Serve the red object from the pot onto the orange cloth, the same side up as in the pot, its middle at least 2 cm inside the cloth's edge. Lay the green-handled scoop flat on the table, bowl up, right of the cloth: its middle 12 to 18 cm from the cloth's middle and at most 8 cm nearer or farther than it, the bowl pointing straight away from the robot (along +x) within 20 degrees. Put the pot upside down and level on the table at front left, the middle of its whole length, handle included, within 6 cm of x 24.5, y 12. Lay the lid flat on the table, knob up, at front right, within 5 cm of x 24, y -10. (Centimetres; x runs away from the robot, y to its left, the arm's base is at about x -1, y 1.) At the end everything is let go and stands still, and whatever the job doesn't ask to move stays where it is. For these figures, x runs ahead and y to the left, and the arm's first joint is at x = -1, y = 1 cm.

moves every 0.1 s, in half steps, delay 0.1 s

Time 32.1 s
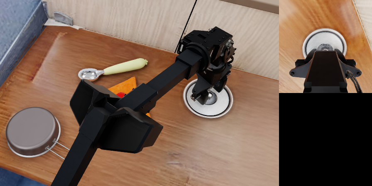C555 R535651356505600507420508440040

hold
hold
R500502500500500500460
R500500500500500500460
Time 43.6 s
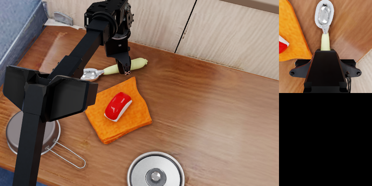C555 R489652375499600499523499403021

R500500500500500500481
R500500500500500500481
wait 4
R504468500
R508438501
R518440488500518500490
R526450483504534498490
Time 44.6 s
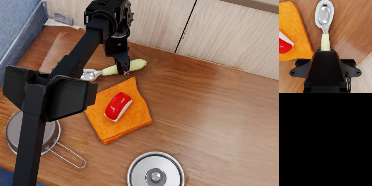C555 R489647374499600497521497402021

R529462479502540498490
R533472478500542500490
R533482476500540500490
R531484475500540500490
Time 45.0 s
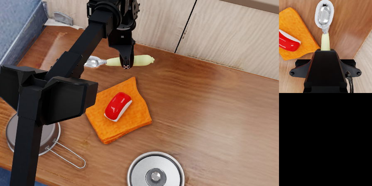C555 R493642370499600498493498400021

R529486473500540500490
R531488473502540498490
R531490473502542498490
R531492473502542498490
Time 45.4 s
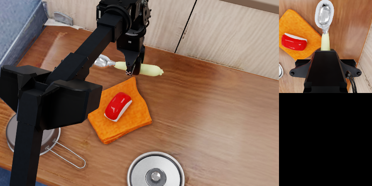C555 R497642366498600497468497405021

R533492474502540498490
R533492474502540498490
R533492474502540498490
R531494473502540500490
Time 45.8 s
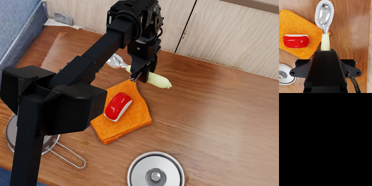C555 R502642361498600498442498418021

R531494473500540500490
R533494474500540498490
R533492474502542498490
R531492473502542498490
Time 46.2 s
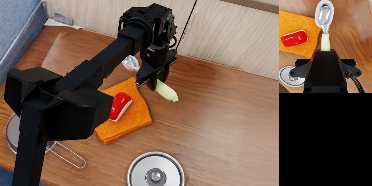C555 R507642355498600498422497438021

R533492474502540498490
R531494473502540498490
R534494472502542498490
R531494473502540498490
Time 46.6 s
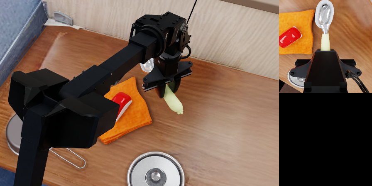C555 R512642350498600499407498463021

R531496473500540498490
R534496472500540498490
R534498472502540498490
R532500472502542498490
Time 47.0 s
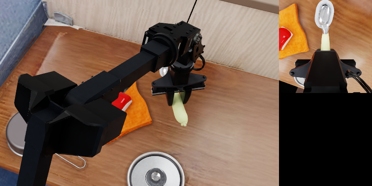C555 R518643345498600500400498494021

R529508473500542500490
R529514473500542500490
R525520477500540498490
R520522480500536498490
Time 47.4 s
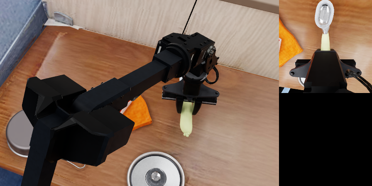C555 R522644341499600501402499520021

R516514486502524500490
R509514491500512500490
R507516495500508500490
R504516496
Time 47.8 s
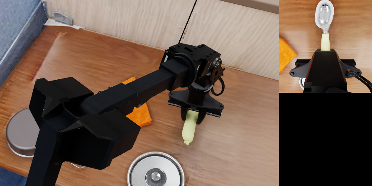C555 R524648339500600501406500533021

R502514496500504500490
R504512496
R504512496500506500490
R504510496
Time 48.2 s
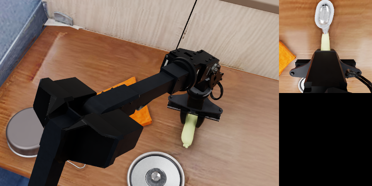C555 R524651339500600501406500534021

R504506496
R506500497
R504500496
R504500496
R504500496
R504500496
R504500498
